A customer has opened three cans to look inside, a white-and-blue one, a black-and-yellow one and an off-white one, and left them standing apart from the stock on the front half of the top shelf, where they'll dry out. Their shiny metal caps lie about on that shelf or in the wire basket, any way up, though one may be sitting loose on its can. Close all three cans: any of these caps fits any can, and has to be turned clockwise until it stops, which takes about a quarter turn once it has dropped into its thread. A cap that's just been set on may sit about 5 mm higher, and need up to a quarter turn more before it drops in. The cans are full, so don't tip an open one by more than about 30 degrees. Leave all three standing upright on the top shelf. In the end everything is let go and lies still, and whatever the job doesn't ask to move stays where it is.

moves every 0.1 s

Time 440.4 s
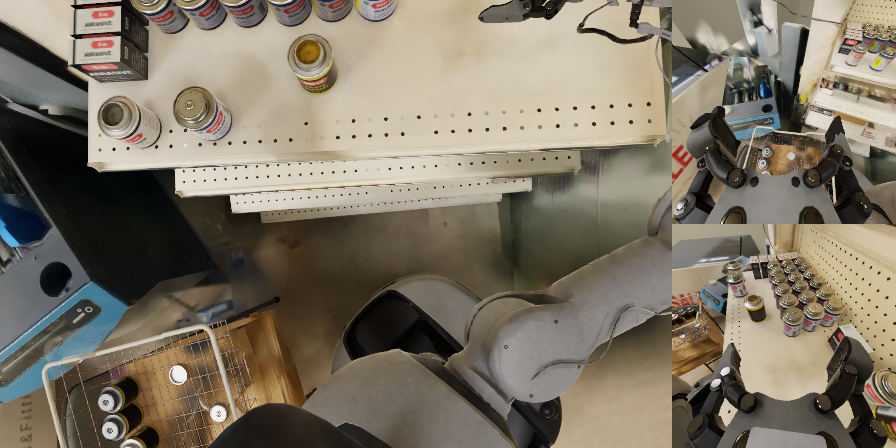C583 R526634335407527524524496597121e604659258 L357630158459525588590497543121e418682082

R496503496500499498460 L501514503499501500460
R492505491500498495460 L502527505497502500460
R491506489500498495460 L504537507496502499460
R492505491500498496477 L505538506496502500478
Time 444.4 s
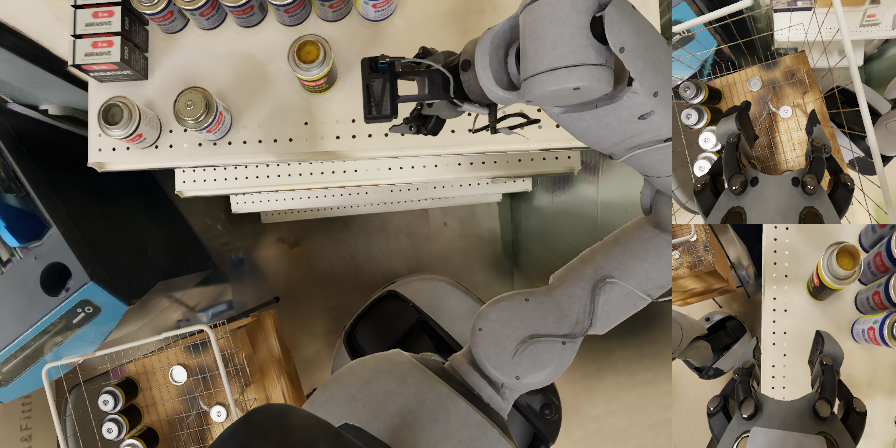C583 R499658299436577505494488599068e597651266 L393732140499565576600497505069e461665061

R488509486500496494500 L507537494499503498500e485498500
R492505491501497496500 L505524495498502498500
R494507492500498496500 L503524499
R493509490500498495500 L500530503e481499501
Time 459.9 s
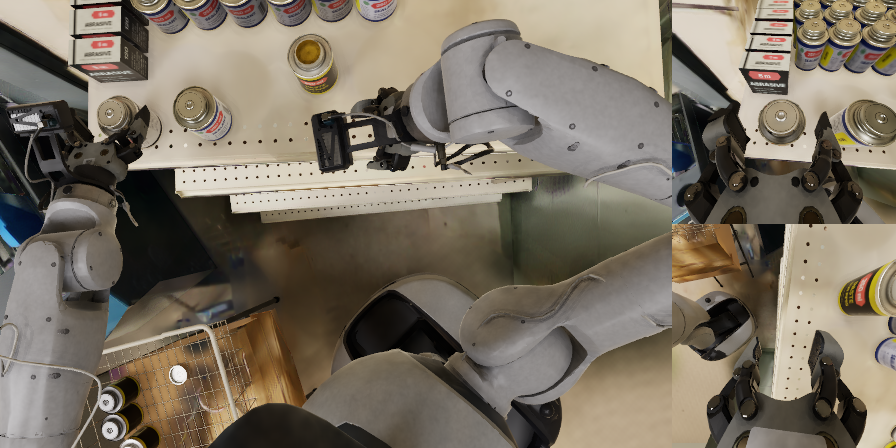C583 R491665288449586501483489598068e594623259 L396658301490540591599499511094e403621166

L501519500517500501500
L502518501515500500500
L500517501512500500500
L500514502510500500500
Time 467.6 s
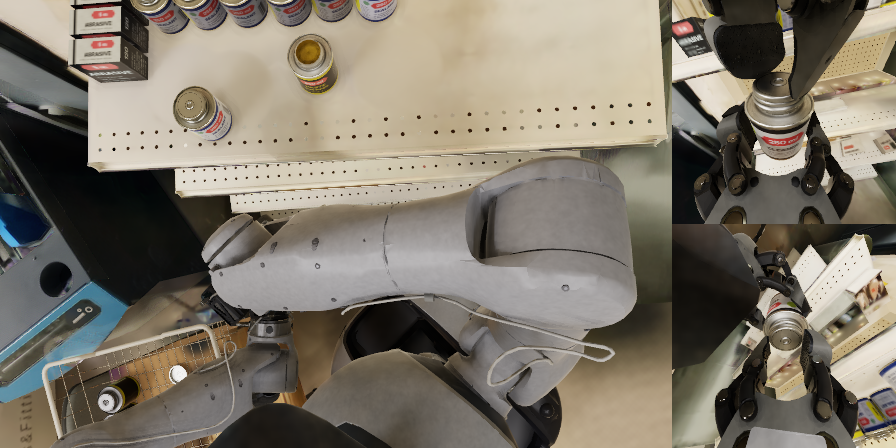C583 R451689252480597512429478567042e533592251 L449698257503494600599517498067e399644171

R500501499500500500460
R501501499500500500460
R500505500497516501490
R500505500494532503490
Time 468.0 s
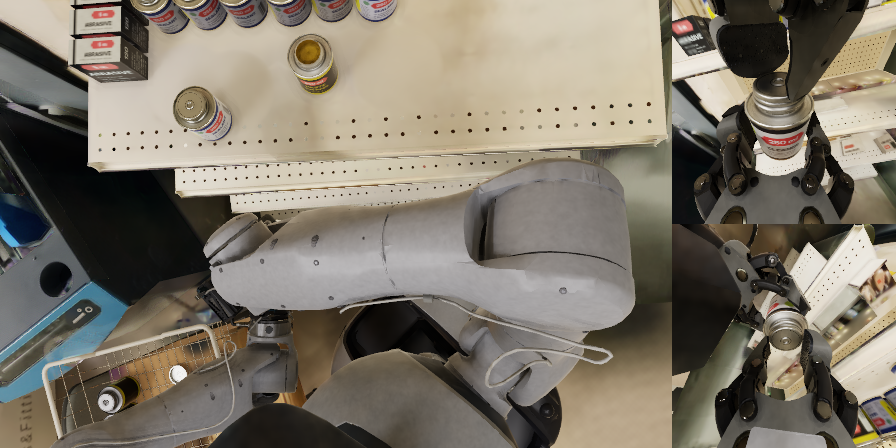C583 R450689252480597512442479578042e532592251 L449699257502495600599517499067e399644171

R501504501493537503490 L502498500
R502502502493537503490 L502496501
R502501502493537502490 L502496501
R502500502493537502490 L502496501
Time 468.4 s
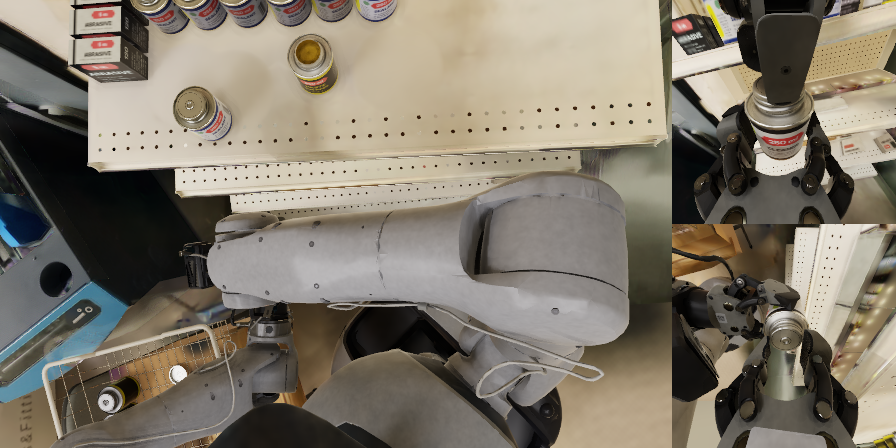C583 R450690252482598511492487599042e532591248 L449699257502495600599517499067e399644171

R502501502493537503490e497496490 L501497500
R502501501493537503490e498496490 L501498500
R502501501494537503490 L501498500
R502501501494538503490
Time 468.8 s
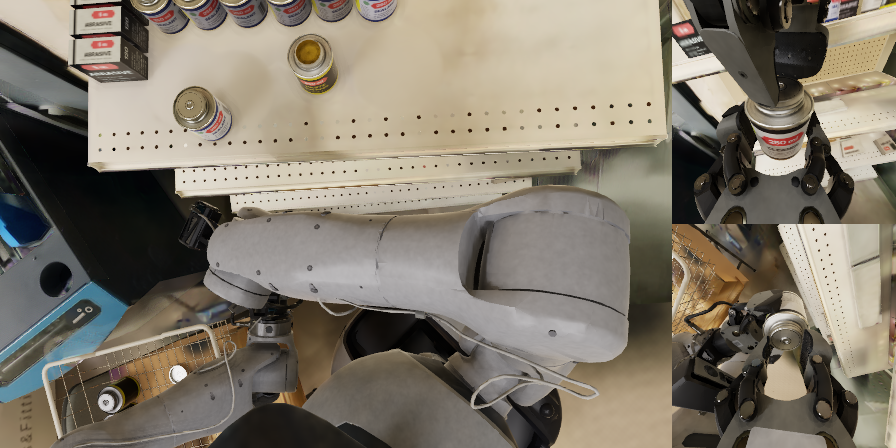C583 R450689252483598510546499589042e531590245 L450698257503493600599517499067e399644171

R502501501494538503490
R502501500494537503490 L500503499
R501501500494537503490 L500503499
R501501501494537503490e494492475 L500502499
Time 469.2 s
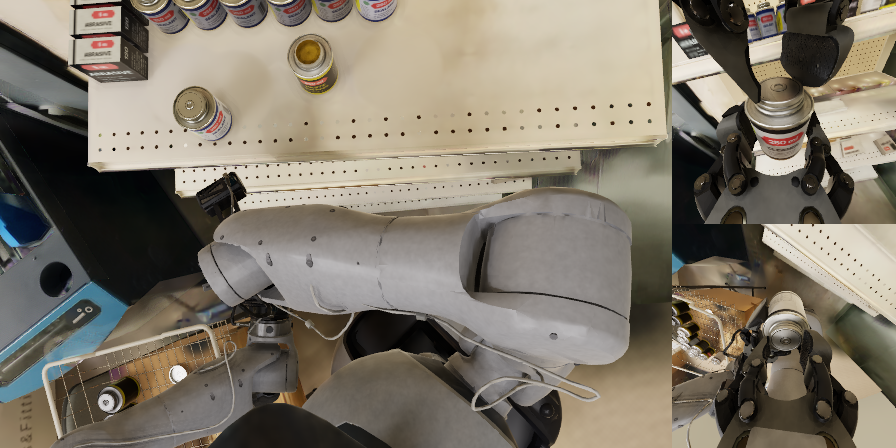C583 R450689252484598510586509550042e531589243 L450698257503493600599517498067e399644171

R501501501494537503490e489490461 L499502500
R501501503495538503490
R502501503494538503490
R502501503495537503490
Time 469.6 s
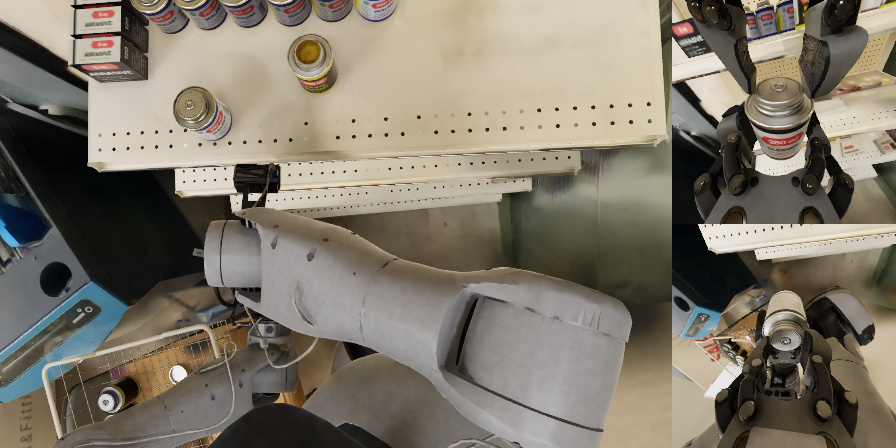C583 R450690253484598508598517496042e527586230 L450698257503494600599517498067e399644171

R502501503498521502490e488499465
R502502503501505500490e494500481
R502502502
R502502502
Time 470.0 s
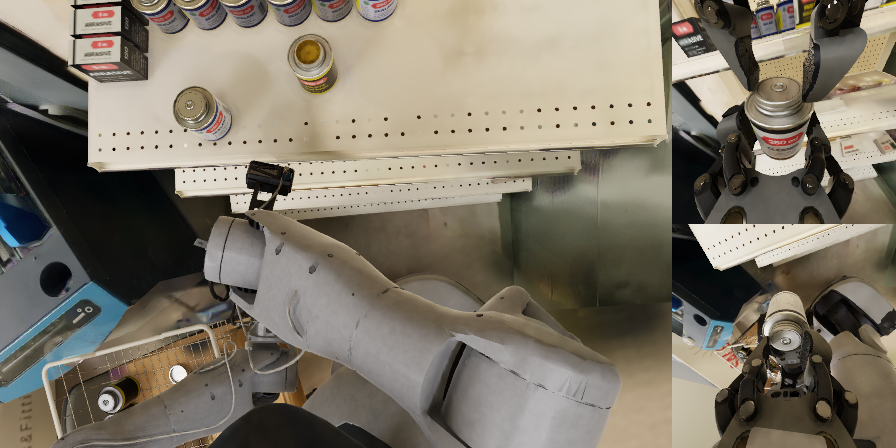C583 R450690253483598509597518485042e525586222 L450698257503494600599517498067e399644171

R500500500
hold
hold
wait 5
R500500500500500501514
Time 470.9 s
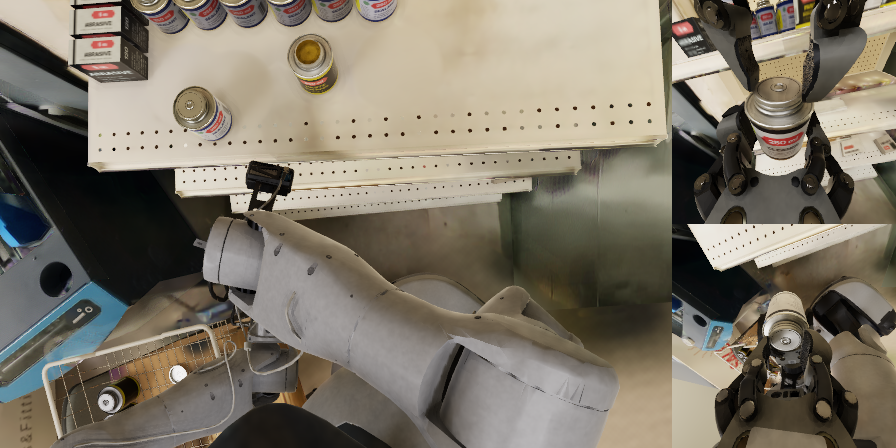C583 R450690253483598509597518484042e525586222 L449698257503494600599517498067e399644171

R500500500500500501514
R501500500500500500513
L500502499
L500502499
